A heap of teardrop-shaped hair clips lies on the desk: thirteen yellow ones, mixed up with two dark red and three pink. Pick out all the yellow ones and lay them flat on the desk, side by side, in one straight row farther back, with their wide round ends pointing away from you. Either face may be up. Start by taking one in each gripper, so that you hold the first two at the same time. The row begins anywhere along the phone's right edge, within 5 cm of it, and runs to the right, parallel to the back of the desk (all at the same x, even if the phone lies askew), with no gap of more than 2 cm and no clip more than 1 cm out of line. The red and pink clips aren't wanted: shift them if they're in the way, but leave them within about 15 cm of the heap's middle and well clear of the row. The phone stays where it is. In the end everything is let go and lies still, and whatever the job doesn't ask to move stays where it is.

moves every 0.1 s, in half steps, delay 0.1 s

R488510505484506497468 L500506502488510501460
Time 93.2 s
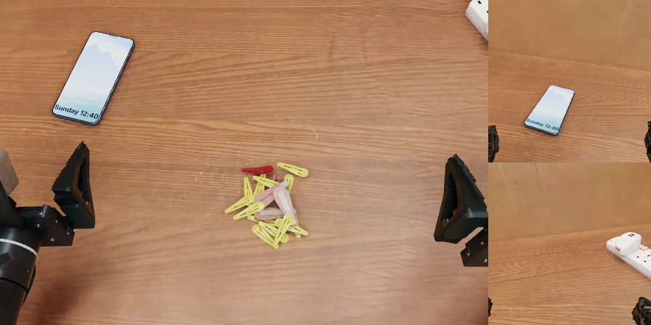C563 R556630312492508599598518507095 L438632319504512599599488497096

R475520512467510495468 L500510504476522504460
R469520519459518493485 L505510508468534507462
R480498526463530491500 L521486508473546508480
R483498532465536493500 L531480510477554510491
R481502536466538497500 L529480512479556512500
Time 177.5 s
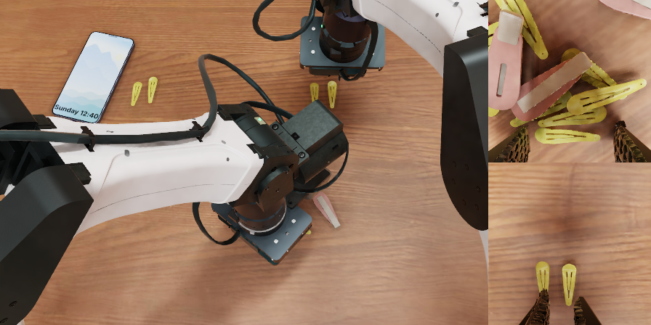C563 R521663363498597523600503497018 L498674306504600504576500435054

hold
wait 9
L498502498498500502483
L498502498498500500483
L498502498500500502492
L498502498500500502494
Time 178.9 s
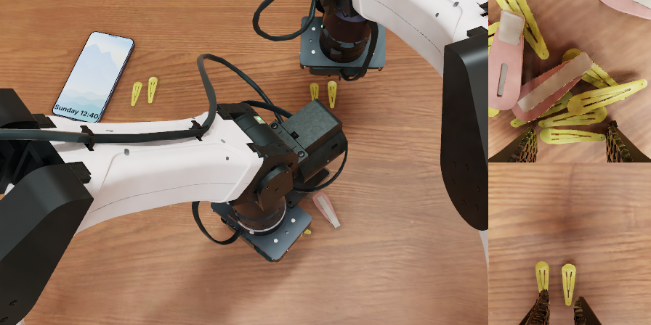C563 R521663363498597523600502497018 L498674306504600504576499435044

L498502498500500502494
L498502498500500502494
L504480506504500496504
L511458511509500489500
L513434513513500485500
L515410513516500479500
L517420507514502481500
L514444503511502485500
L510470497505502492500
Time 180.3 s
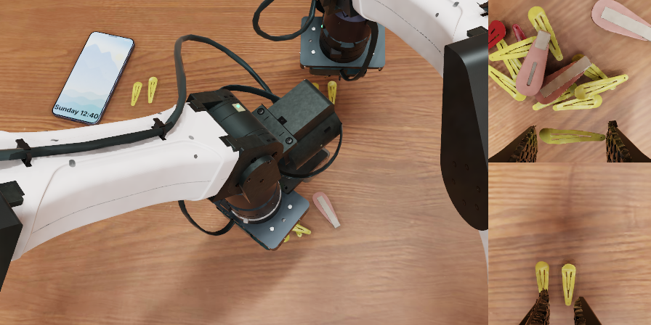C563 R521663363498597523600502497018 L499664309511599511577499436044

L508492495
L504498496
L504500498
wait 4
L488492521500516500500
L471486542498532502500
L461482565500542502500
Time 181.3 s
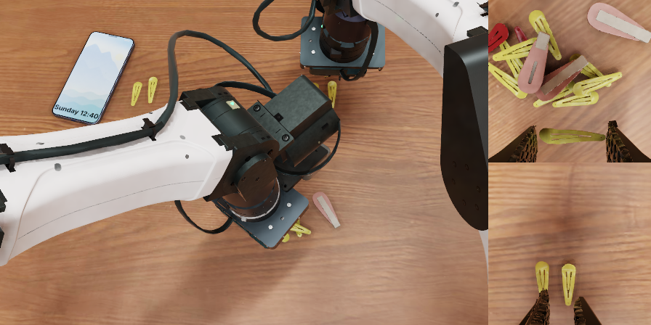C563 R521663363498597523600502497018 L497662310511599510574498433044

L456482580502546502500
L461492565500544504500
L459506564498544504500
L457514564497544506500
L452516572497544506500
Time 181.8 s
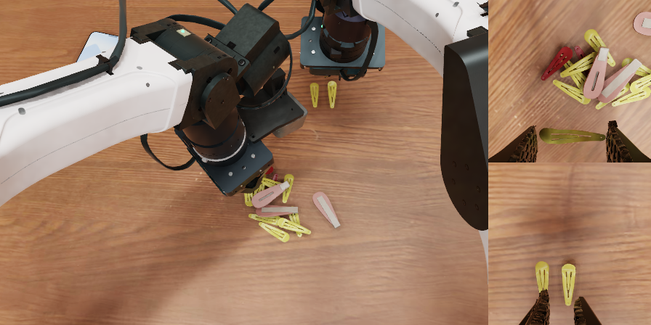C563 R521663363498597523600502497018 L488658324512599508559499419044

L468516551498534504500
R497498490500490500518 L468516551498534502500
R494496480500480500518 L462514555498536504500
R491496469498472500509 L450516572498538504500
R492490473500476502500 L460516555498532504500
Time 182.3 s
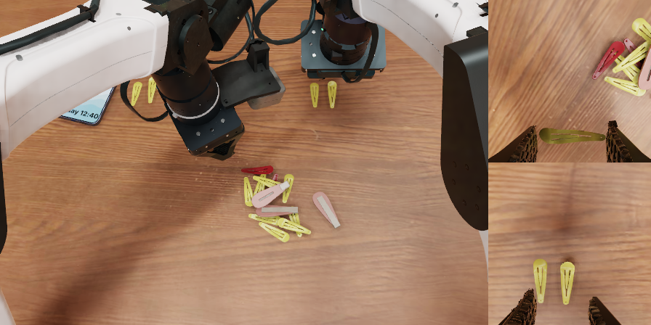C563 R522665361499598521600500503035 L480658336511599506543501410044

R486478471502472504500 L460518555498534504500
R483474465504468504500 L459516560496536504500
R480476453502464504500 L450518572496538504500
R479480464502472504500 L462520551498530502500
R474484458502470506500 L464530549498532502500
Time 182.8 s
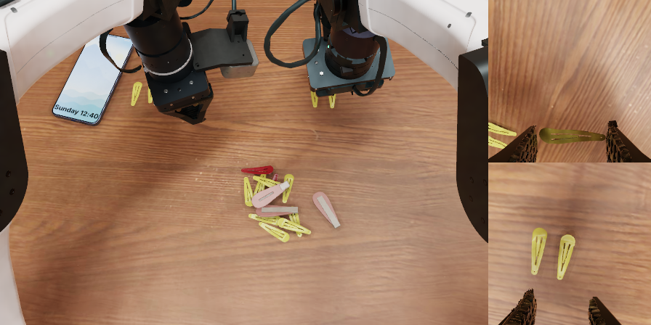C563 R522663355497598520598499520035 L471658349509599505527502404044

R474488448502466506500 L460536553498536502500
R473488440500464504500 L457542560498536502500
R468486430500456504500 L451552558496542504500
R466488423502450504500 L453558558497550506500
R471490438500460504500 L465550541496540504500
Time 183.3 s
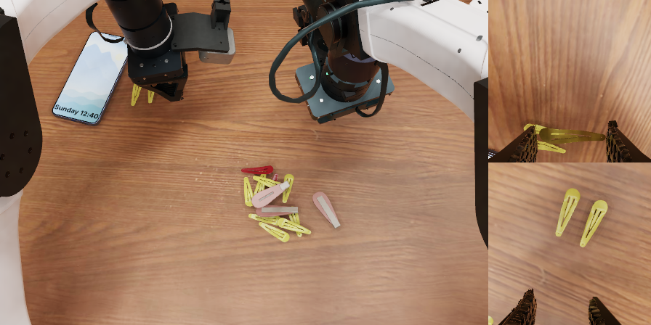C563 R519662344493598519591498541035 L464662360508600504507503400044

R471490434500460504500 L476540520496528502500
R472492424500456504500 L486526505496516502500
R475494434500464506500 L492520505498510502500
R470490432502460506500 L492520503496506502500
R470494424502456506500 L492522503
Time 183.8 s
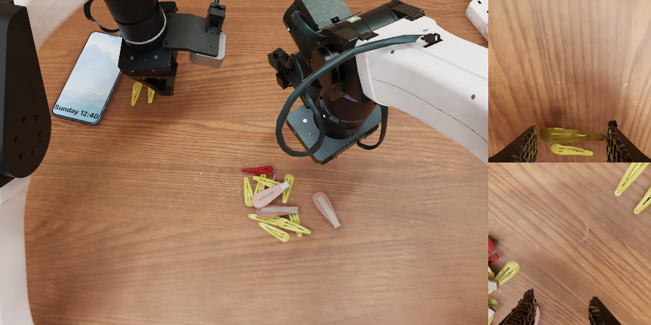C563 R516661333490598517579498561035 L462664362508600503496503400044

R475496434500464504500 L492520503
R475496436500460506500 L492516501
R477498434500458504500 L494506500
R479500440498464504500 L496500502
R477504446500464506500
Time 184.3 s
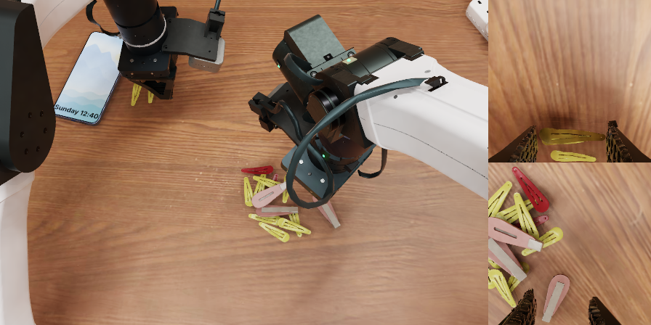C563 R513661321487598514562497578035 L462667363507600501494501400044

R482512447498466504500
R481516445498466504500
R482510457498472506500
R485510463498476506500
R487508467498478506500
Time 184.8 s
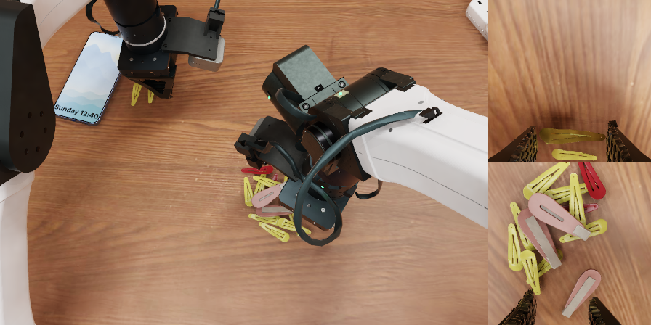C563 R511664315486598512548497588035 L461667363507600501494501400044

R487510467498478506500
R487510469498480506500
R487510469498480506500
R487510469498480506500
R488508473498482506500
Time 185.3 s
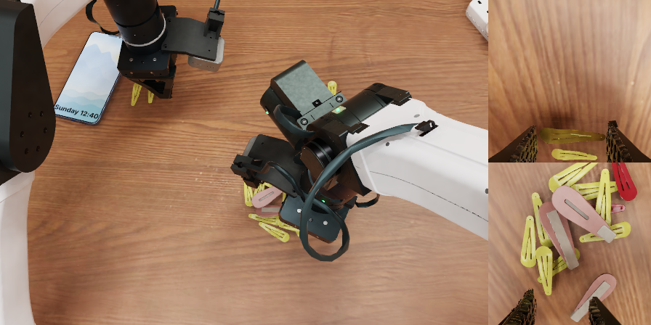C563 R511666311485598510537497593035 L461667363507600501494501400044

R488504477498488506500
R488500481498492506500
R491500483498494506500
R491500483498496506500
R493500483498496506500
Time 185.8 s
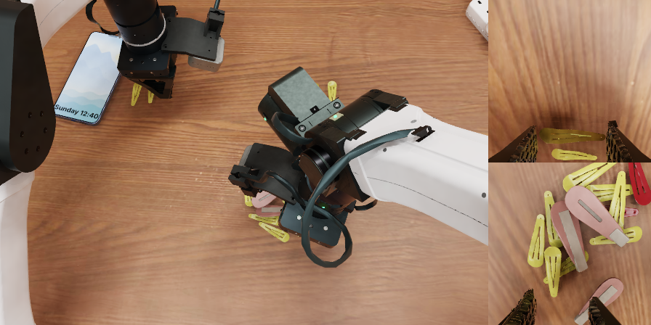C563 R510667310484598509533496594035 L461667363507600501494501400044

R493498487498498506500
R495498492
R498500496
hold
hold
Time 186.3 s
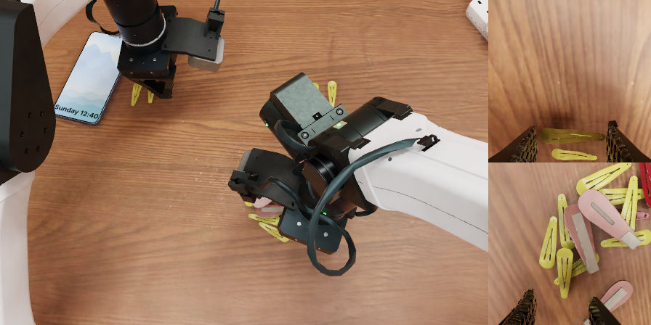C563 R509666309481598509533498595035 L461667363507600501494501400044

hold
hold
R489508507498500498485 L502506500500496500500
R481514512498500498485 L502512500500494500500
R475518516498502498493 L504516498498492500500
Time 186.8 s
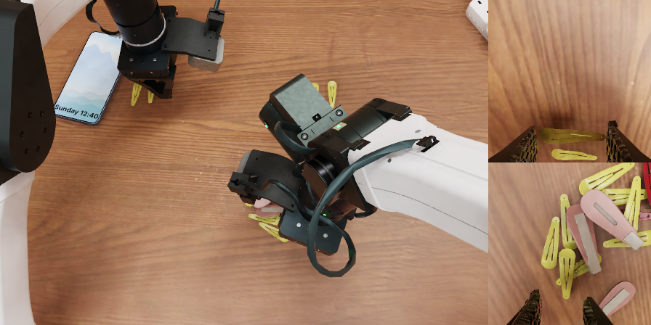C563 R509667308481598508532498595021 L461667363507600501495501400044

R478514520 L504516496498494500500
R483512517498504498500 L504520496
R489512515498504496500 L502522498498498500500
R493516513496504496500 L502526494
R493512513 L501530492494500500500
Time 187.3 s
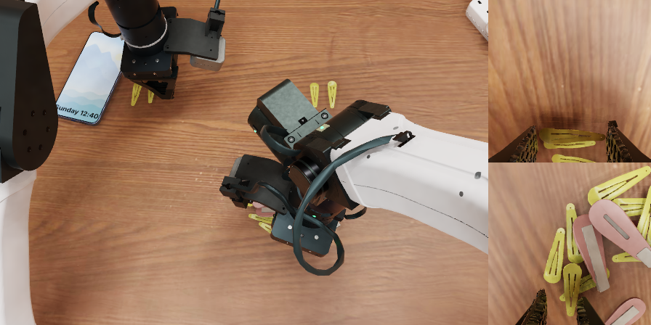C563 R507670308483598505531500595021 L462669363507600501498501400044

R493506515 L501528492
R493502515 L502526494
R491502515 L502518494
R491502515 L501514492
R491502515 L501512490
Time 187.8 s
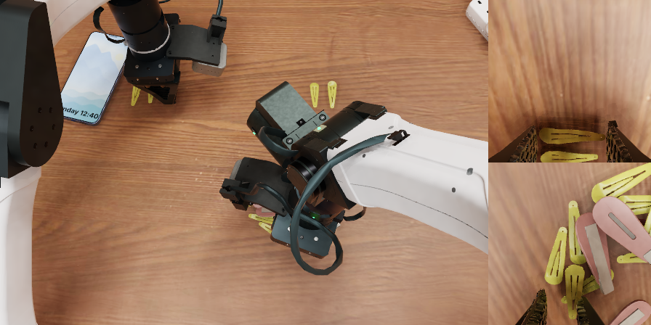C563 R507671308483598505531501595021 L462672364507600500498500400044

R495502512 L501512490
R499502508 L501512490
R500500504 L501512490
L501512488
L501508490
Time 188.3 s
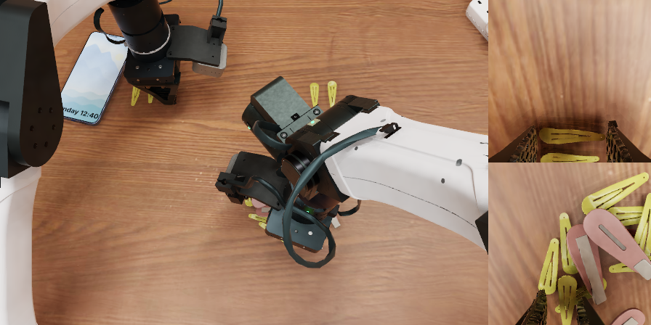C563 R506671310483598505533501595021 L462673363507600499498499400044

L502504494
hold
hold
hold
hold
L502498500498500500514
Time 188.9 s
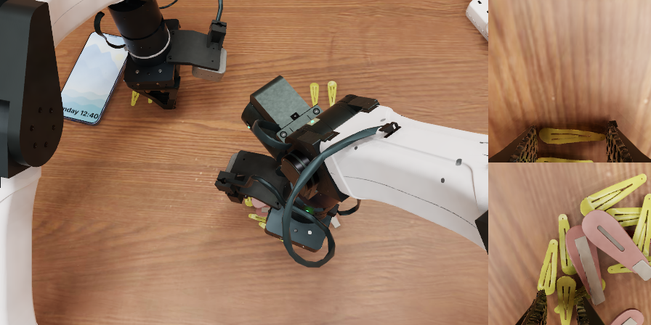C563 R506671310483598505533500595021 L461674362506600499498499400044

L502498500498500500507
hold
L502498504
L502496504
L502496506
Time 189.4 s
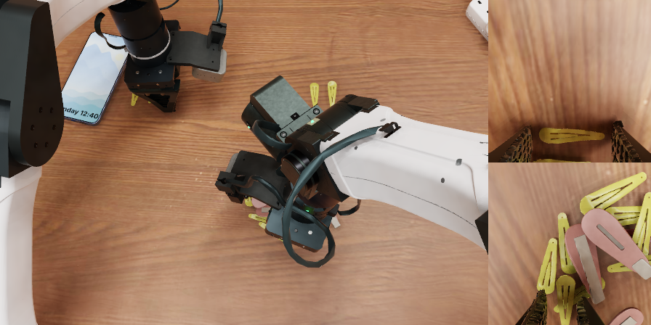C563 R506671310483598505533500595021 L461674362506600498498498400051

L502496506
R504510496498500498500 L503480512508500497500
R505516494496500496500 L503466512510500497500
R505522494496500494500 L503456514512500497500
R504514496 L503448514514500497500
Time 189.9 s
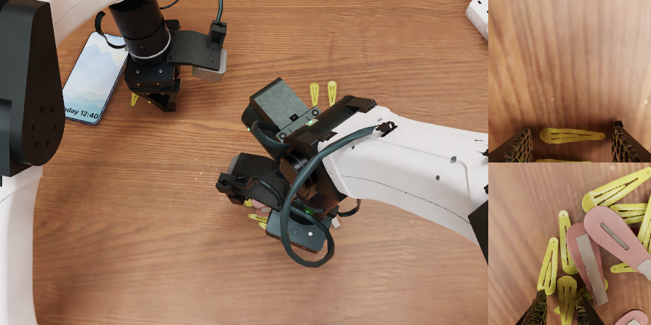C563 R506673309485599503533502595021 L461674362506600498498498400051

R502508498 L503440514516500497500
R502506498 L503434514516500497500
R502506496 L503432514516500497500
R502506496 L501434514516500497500
R502506496 L501436512514500497500
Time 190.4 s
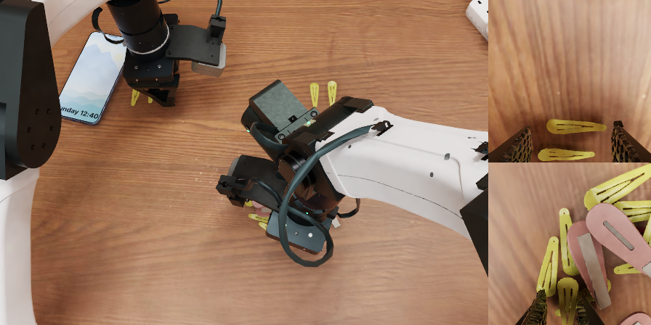C563 R506673309485599503533502595021 L461671363507600500498500400051

R502506496 L501436512516500497500
R502506496 L503440514516500497500
R502506496 L503444514514500497500
R502506496 L501452510512500497500
R502504496 L503454512512500497500
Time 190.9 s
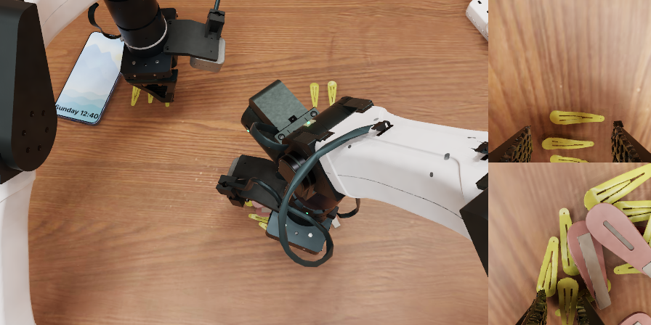C563 R506673309485599503533502594021 L461669363507600501498501400051

R502504496 L503456512512500497500
R502504496 L503456512512500497500
R502504496 L503460510512500497500
R502504496 L503472508508500497500
R502504496 L500490500
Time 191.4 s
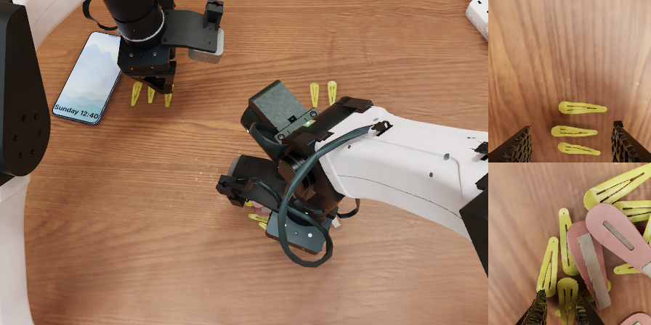C563 R506673309485599503533502594021 L462663365508599507499507400051

R502504496 L500504498
R502504496 L500506496
R502504496 L500506496
R502504496 L500506496
R502504496 L502506496
R502504496 L500506496
R502504496 L500506498
R502504496 L500506498
R502504496 L500506498
R502504496 L500506498
R502504496 L500506498
R502504496 L500506498
R502504496 L500506498
R502504496 L500506498
R502504496 L500506498
R502504496 L500504498
R502504496498498500479 L500506498
R502504496498498500479 L500504498
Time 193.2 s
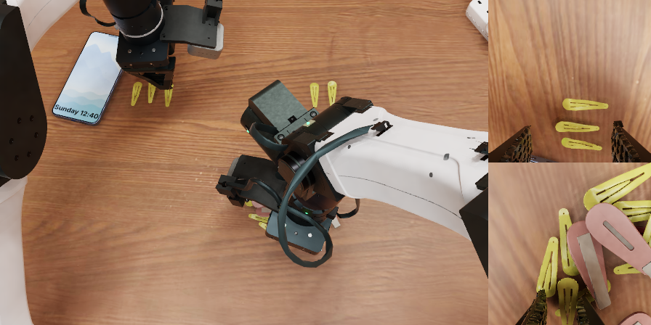C563 R507673310486599505533500594011 L462662365509599507499507400051

R501506492496498500490 L500504498
R501504492496498500490 L498504498
R501504492496498500490 L500504498
R498484498502498506490 L500504498
R492464505509498509490 L500504498
R491442507513498513490 L500504498
R491420509517498517490 L500504498
R491430507515498515490 L500504498
R494452500509498511490 L498504498
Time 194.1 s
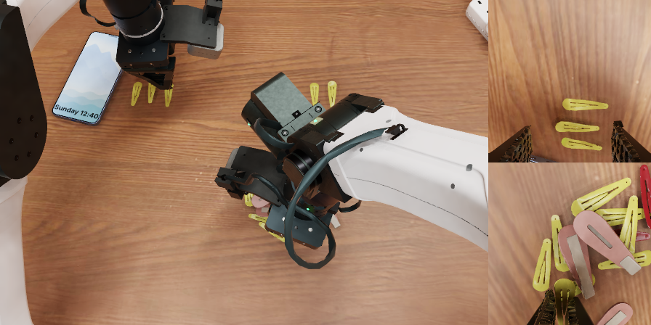C563 R505666312481598511533496594011 L462662365509599507499507400051

R498474496502498506490 L500504498
R500478496 L500504498
R498478496502498506490 L500504498
R498476498502498506490 L500504498
R498478498502498506490 L500504498
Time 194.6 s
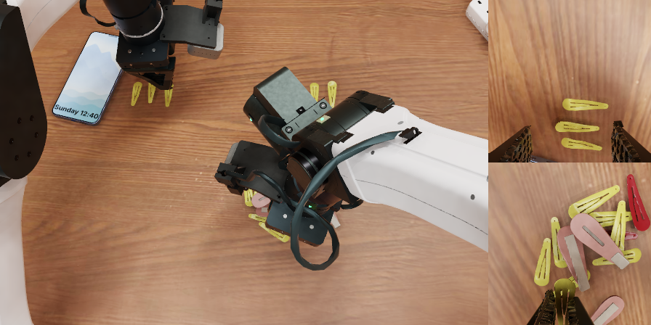C563 R505665311481597511533496594011 L462662365509599507499507400051

R498486500
R500494500
hold
hold
hold
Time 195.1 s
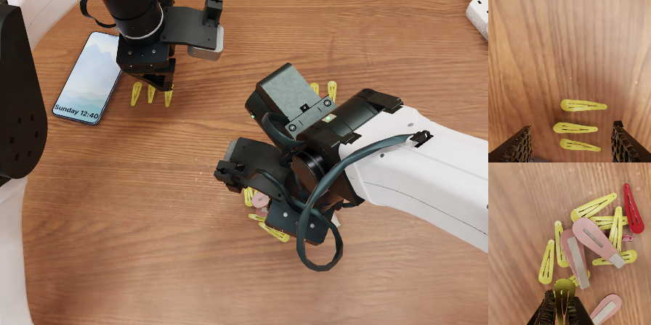C563 R505663311478597512532496595011 L462663364509599506499506400051

hold
hold
R503494514500516498490
R504488530498534498490
R502480552500548500490
R498474578502556500490
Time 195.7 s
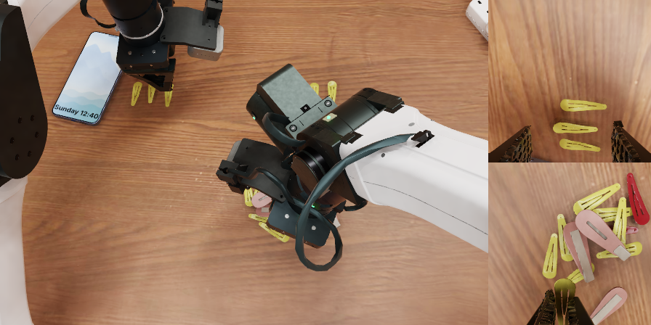C563 R506662311480597511541498591011 L462663364509599506499506400051

R501486590502560498490
R506498592500562498490
R510502596498562498490
R510502598498562498490
R508502602500562498490
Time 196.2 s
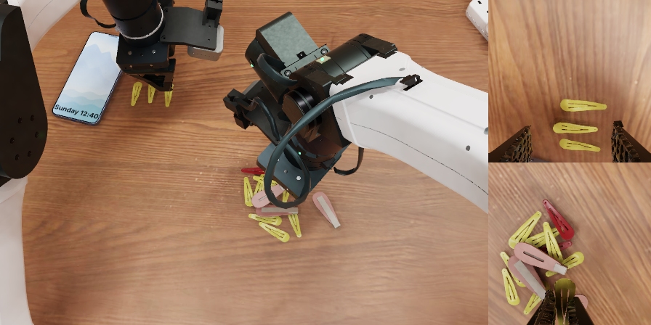C563 R506659327484598515569500572011 L462663364509599506499506400051

R508504602500562498490
R510506603500562498490
R512506603500562498490
R512508599500562498490
R512508593502560498490
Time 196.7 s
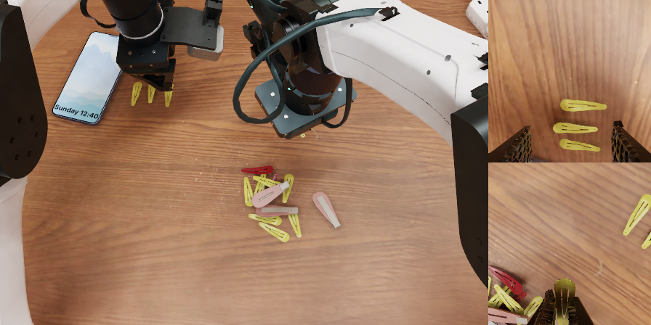C563 R507659344491598517590501544011 L462663364509599506499506400051

R510510569502546498490
R509518559502542498490
R508522553502540498490
R509528555502538498490
R512526545502532496490
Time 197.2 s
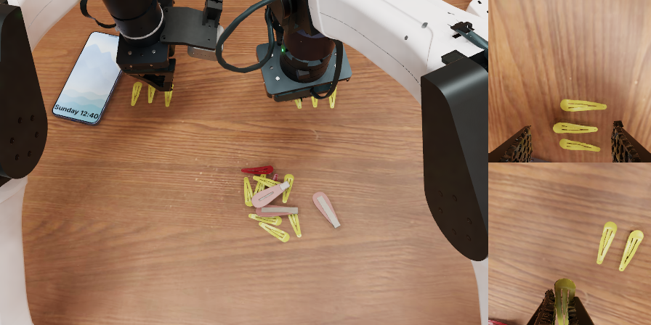C563 R508661353494598518598502521011 L462663364509599506499506400051

R511524539502530496490
R509522535502528496490
R509524535502526496490
R511526533502526496490
R511526533502526496490
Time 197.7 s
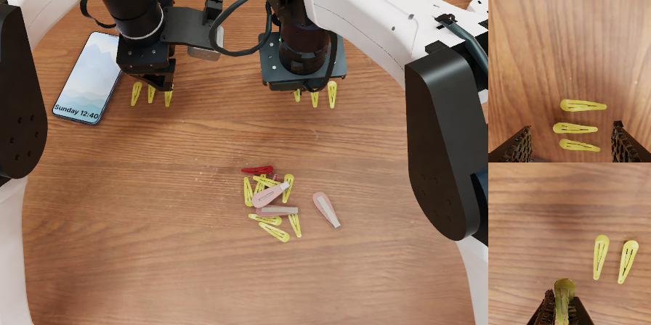C563 R508663357496598517600503508011 L462663364509599506499506400051

R511524533502526496490
R509522531504520496490
R510518525504516496490
R510516521504510496490
R508514521504508496490
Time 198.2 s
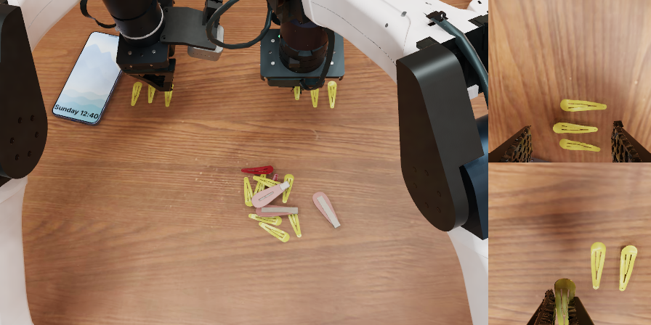C563 R508665359497599517600503500011 L462663364509599506499506400051

R508514521504508496490
R508514521504508496490
R507512517504506496490
R505508514
R501500510
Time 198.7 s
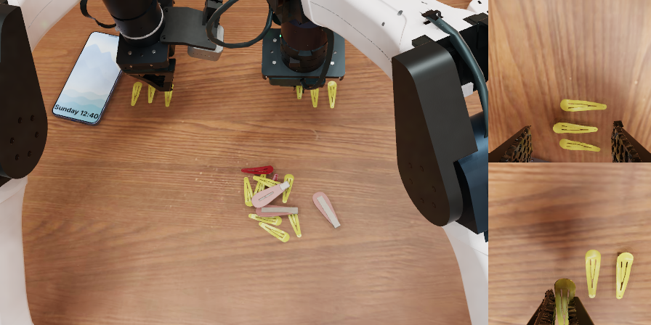C563 R510667360500598518600501497011 L462663364509599506499506400051

R498498506
hold
hold
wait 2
R498510500
R496518500496500500490
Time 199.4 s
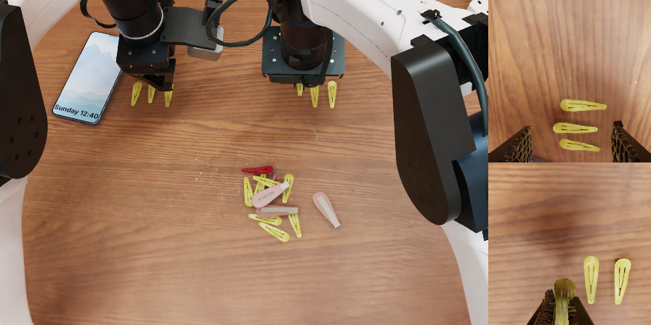C563 R509666362500598519600501497011 L462663364509599506499506400051

R498518496
R498520494
R500518494
R498518494496500498490
R500522494
